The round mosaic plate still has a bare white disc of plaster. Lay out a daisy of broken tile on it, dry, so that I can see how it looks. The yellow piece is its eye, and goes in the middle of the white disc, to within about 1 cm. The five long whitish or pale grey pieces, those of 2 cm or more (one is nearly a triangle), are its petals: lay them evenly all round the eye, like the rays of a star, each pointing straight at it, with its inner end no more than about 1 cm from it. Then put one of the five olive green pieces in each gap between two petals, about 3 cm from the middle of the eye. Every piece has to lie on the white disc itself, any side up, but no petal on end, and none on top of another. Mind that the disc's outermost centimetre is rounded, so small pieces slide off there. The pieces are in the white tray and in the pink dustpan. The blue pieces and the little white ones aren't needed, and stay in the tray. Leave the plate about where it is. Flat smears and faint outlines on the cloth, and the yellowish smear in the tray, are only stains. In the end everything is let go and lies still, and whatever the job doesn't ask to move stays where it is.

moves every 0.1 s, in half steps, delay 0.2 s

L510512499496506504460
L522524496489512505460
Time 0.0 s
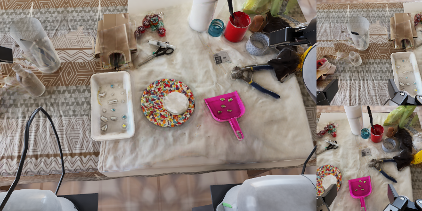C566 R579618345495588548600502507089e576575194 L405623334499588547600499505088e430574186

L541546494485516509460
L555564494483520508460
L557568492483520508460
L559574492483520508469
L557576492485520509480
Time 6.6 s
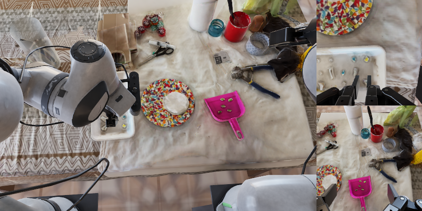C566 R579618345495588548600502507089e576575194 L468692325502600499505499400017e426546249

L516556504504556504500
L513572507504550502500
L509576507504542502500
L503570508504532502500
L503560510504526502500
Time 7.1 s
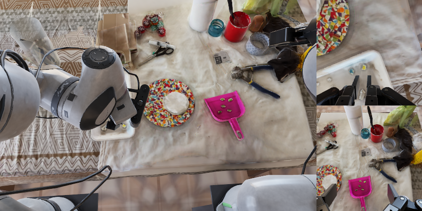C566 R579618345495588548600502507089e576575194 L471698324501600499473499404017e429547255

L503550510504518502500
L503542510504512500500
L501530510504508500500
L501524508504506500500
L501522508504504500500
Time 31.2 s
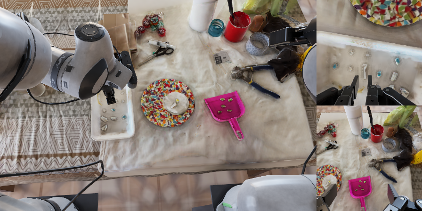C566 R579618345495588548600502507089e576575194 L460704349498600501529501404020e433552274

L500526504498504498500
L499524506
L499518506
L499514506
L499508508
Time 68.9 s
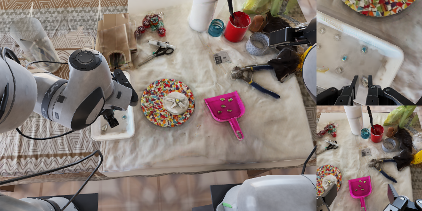C566 R579618345495588548600502507089e576575194 L460702326499600499554500416021e430547258

L485530486500482498500
L489532489500488500500
L491530491500494500500
L491524491
L491524491
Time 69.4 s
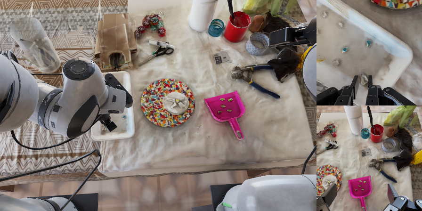C566 R579618345495588548600502507089e576575194 L457707325500600500565500424021e431548262

L491522491
L493520493
L493514493
L493508493
L492504495
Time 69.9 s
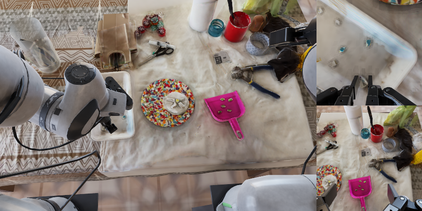C566 R579618345495588548600502507089e576575194 L457710324500600500565500424021e432549266

L492502497
L492502497
L494502495
L497506494
L499508494
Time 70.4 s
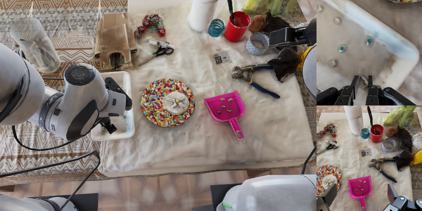C566 R579618345495588548600502507089e576575194 L456711324500600500565500424021e432550267

L501512494
L500514496
L500510496
L500506498
hold
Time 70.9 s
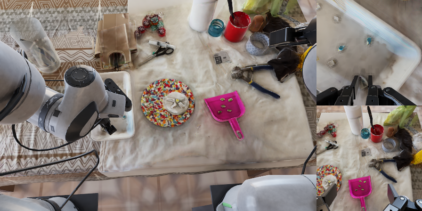C566 R579618345495588548600502507089e576575194 L456713324500600500565500424021e432550269

hold
hold
hold
L500500500500500500479
L500500500500500500479
L500500500500500500482
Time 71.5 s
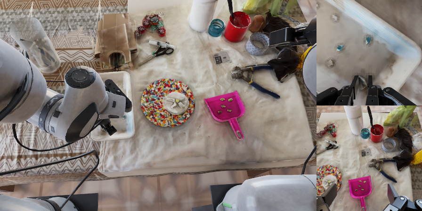C566 R579618345495588548600502507089e576575194 L456713324500600500565500424019e432550270

L500500500500500500486
L500500500500500500486
L500500500500500500486
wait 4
L496488496
L495474491498500502490
L495466491
L495458489
L497440492
L501426490
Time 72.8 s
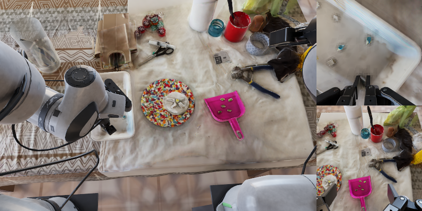C566 R579618345495588548600502507089e576575194 L456712324499600500565500424014e432550268

L526422501500490500490
L551424511500480500490
L557438512498478500490
L574458520498476498490
L584476525496472498490
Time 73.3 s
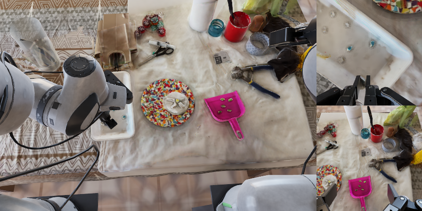C566 R579618345495588548600502507089e576575194 L458702326498600501570502428014e430547258

L593488530494470497490
L576498522492476497490
L580504524492478499490
L584506529492476499490
L593506536494472499490
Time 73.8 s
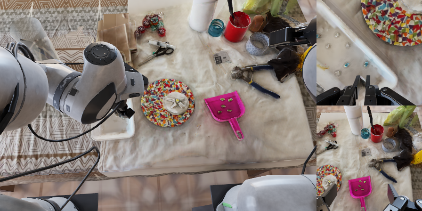C566 R579618345495588548600502507089e576575194 L472697332500600503581502441014e433548259

L576504528494480501490
L577506530494478501490
L581506532494476501490
L591504537494474501490
L575504530494480501490
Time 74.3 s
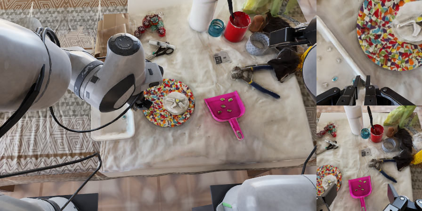C566 R579618345495588548600502507089e576575194 L483698338500600502588501453014e436550267

L577504530494480501490
L581506534494476501490
L590504539494474501490
L573504530494480501490
L575506532496478504490
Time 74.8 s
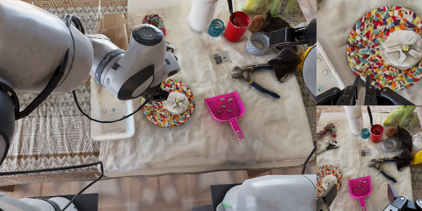C566 R579618345495588548600502507089e576575194 L497698344501600502594500467014e440554275

L577506536496476504490
L586506543496472504490
L569504533496480504490
L569510533496476504490
L563514533496472504490
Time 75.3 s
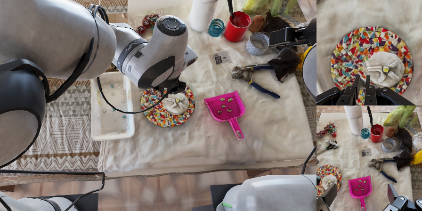C566 R579618345495588548600502507089e576575194 L510697350501600502598499482014e445558282

L553512528496474504490
L540516520496480504490
L527518513496486504490
L515524508498490504490
L510530503498494504490
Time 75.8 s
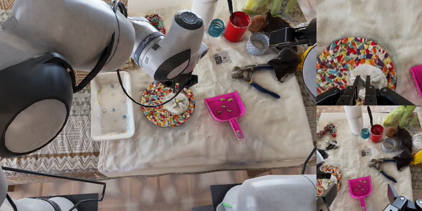C566 R579618345495588548600502507089e576575194 L520699355501600501600499497014e450563287

L508530501
L508530501
L510520503
L512512505
L512506505
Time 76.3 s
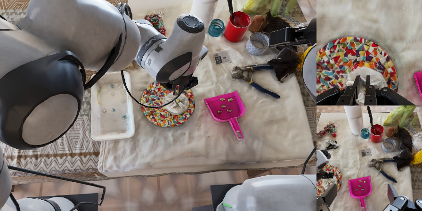C566 R579618345495588548600502507089e576575194 L520704355500600500600500501014e452565290

L512502505
L512502503
L512502503
L510502501
L506508501
L502514500
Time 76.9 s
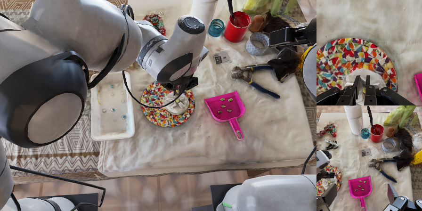C566 R579618345495588548600502507089e576575194 L521705355500600500600500501014e453566291

L500514502
L500516502
L500518502
L500514502
L500510500
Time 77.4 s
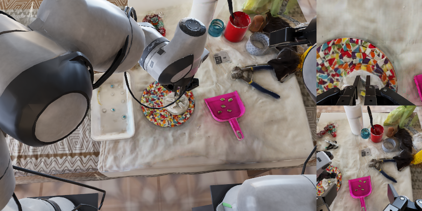C566 R579618345495588548600502507089e576575194 L521707355499600500600501500014e454567291

L500504500
hold
hold
hold
R500500500500500500460 L498500500500500500514
R500500500500500500460 L498500500500500500507
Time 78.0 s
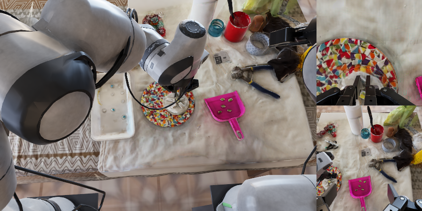C566 R579618345495588548600502507089e576575194 L521708355499600500600501500014e455568292

R500500500500500500460 L498500500500500500507
R500500500500500500460
R500500500500500500460
R500500500500500500471
R500500500500500500482
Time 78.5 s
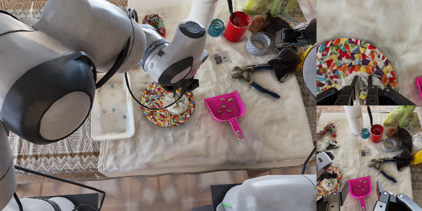C566 R579618345495588548600502507048e576575194 L521709356499600500600501501021e455568292

R500500500500500500492
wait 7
L493488491498502500500
L486474484496502502500
L486466484
L486458484
L486446482
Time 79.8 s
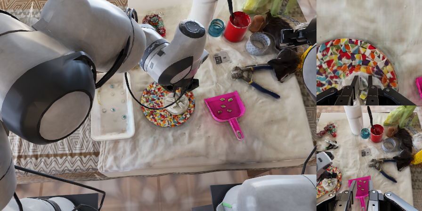C566 R579618345495588548600502507024e576575194 L521708356499600500600501501021e454568292

L486436478
L469424473
L451414467494502499500
L441418464494502499500
R498510500496494498500 L428420458494502499500
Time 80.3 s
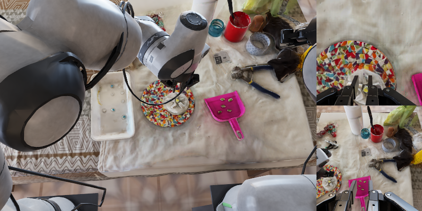C566 R579618345495588548600502507024e576575194 L520700357499600501600501501021e452564289

R498518500493490493500 L420424454494504499500
R496528500491484491500 L417426449492504499500
R496528500491486491500 L431438451492504497500
R492548501487482491500 L431438451492504497500
R490566501485478488500 L429436450494504497500
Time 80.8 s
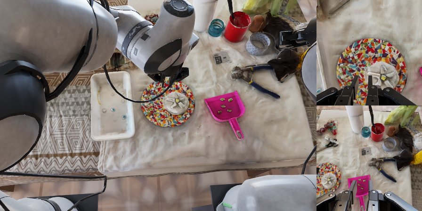C566 R579620345495588546600500510024e576574195 L508688355498600501600502502021e444557279

R488584501483474486500 L423432450494504497500
R492572501487478489500 L436442453494504497500
R491576505487478489500 L432440453494504497500
R491580509489476489500 L428438452494504497500
R491592511489474489500 L420434454494504495500
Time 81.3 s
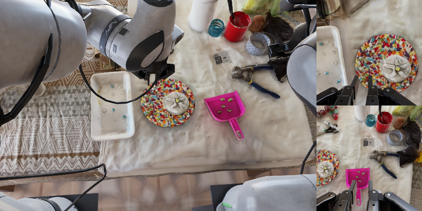C566 R577630344496593537598496521024e578570199 L496679352498600501600502502021e438551268

R491576513493478491500 L436444459494504495500
R491582513491476493500 L432452457494504495500
R491586513491474491500 L430462455494504495500
R489596511489472491500 L423466452494504495500
R487606511487470491500 L417474451494504495500
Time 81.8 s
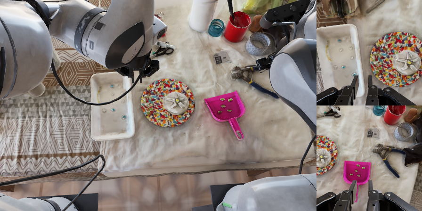C566 R575644343497596529594493533024e579564205 L484671349497600501600503502021e432548257

R485610511485468492500 L415478451495504493500
R487610513485468492500 L417484451495504493500
R487610513485468492500 L417488451495504493500
R487610513485468492500 L419488451497504494500
R487612511485468492500 L421490452497504494500
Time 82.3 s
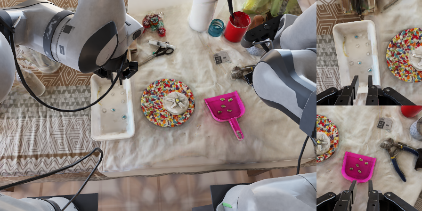C566 R573663343498598518586493550024e581555221 L467668345497600501600503502021e426547247

R487612511484468494500 L419488451497504494500
R489610511484468494500 L419488451497504494500
R491600513486470495500 L422488456497504494500
R494572516490476495500 L446490462498506496500
R498552518492480497500 L453490465498506496500
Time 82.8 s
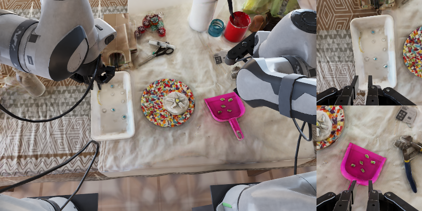C566 R571680343499600508577496564024e581549238 L453668341498600500600502503021e423547239

R498534520494482497500 L459490468498506496500
R498526518496484500500 L459492470498506498500
R496520518496486500500 L461492472498506498500
R496518516498486500500 L464490474498506498500
R497516514498488500500 L470490475498506498500
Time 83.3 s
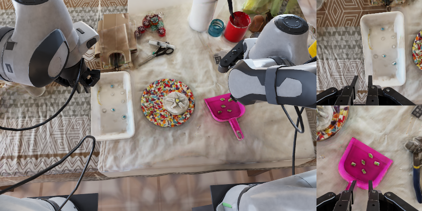C566 R570689343500600501569499572024e579547252 L445668338499600501600501504021e421547233

R495512512500492502500 L478490478498506498500
R495508512 L480492478498506500500
R495506512 L480492478498508500500
R495504512 L478492480496508500500
R495502512 L478492480496506498500
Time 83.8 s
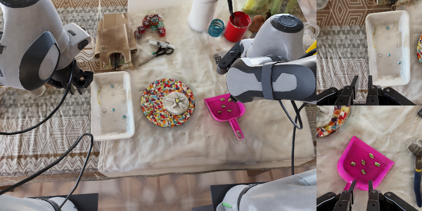C566 R570691343501600499566500575024e578547256 L440668336499600501600501504021e420548230

R495502510 L482490480498506498500
R495502508 L488490483498506498500
R498502504 L492490481498506498500
L494492483498506498500
L494492483498506500500
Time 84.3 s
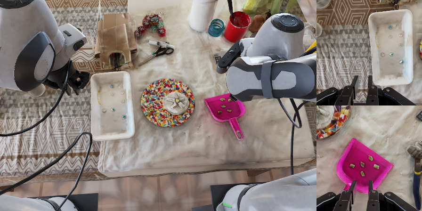C566 R570691344500600500565500576024e579547257 L438668336499600501600501504021e420548229

L494492483496506500500
L495492485498506500500
L497494492
L500498496
L500500498
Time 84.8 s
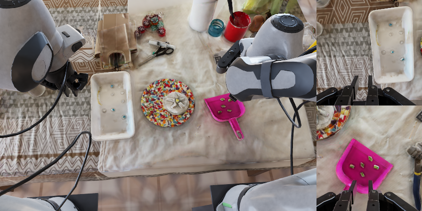C566 R570691345500600500565500576024e579547257 L437667334499600500600501502021e420549228

hold
hold
hold
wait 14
L504498502
R500498498500490500495 L504498502
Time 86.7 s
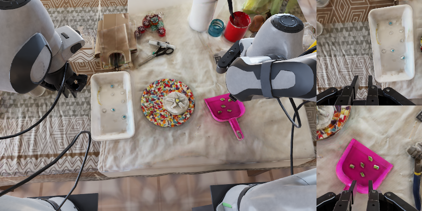C566 R570691345500600500565500576024e579547257 L437667333499600500600501501021e419549227

R502498496500480500495 L504498502
R505504490500468500500
R508508485500460500500
R508532481500454498500
R508556477500452498500
R506578479500452498500
